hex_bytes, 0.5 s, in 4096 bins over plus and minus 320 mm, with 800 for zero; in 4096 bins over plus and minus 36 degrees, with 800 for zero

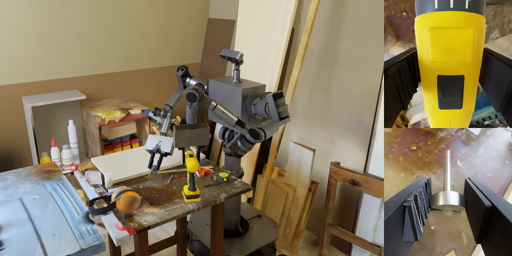R -192 799 1617, -24 72 -65, -94 0 34, 33. L -5 643 1373, -2 98 19, 98 -2 20, 53. Camera 870, 0 34 94, 100 0 0

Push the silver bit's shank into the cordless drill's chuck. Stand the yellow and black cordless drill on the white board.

846803776800800800FFF81D7FE769800800800D67
